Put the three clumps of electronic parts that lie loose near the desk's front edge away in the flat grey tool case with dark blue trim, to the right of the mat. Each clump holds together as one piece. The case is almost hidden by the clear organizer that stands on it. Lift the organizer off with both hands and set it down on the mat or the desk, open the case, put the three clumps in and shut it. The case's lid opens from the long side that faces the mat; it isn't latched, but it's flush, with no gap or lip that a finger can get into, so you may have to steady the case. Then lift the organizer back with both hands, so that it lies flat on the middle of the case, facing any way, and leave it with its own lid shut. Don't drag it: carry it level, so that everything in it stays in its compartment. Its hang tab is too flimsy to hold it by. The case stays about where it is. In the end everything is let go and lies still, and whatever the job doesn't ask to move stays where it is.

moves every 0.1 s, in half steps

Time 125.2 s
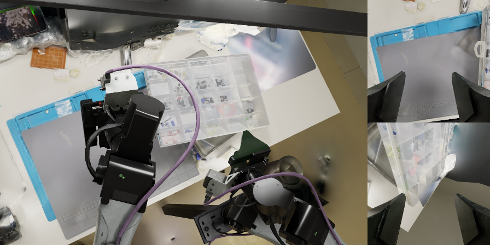C568 R591682285470552580489415552074 L508675294478570568596504526070

R535522486493512491500
R525516490496508494500
R521512491496506494500
R514510492
R508506495
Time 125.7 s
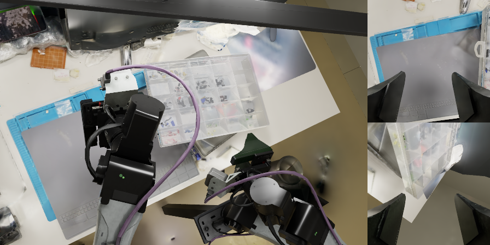C568 R594684284477556580488417555074 L508675294478570568596504526070

R503502497
hold
hold
hold
hold
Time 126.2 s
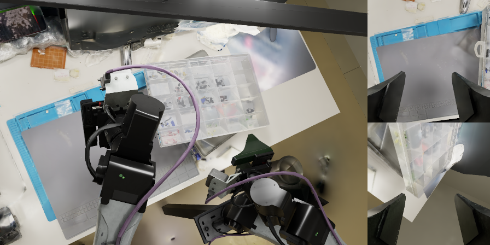C568 R595684283477556580488417555074 L508675294478570568596504526070

hold
hold
hold
hold
hold
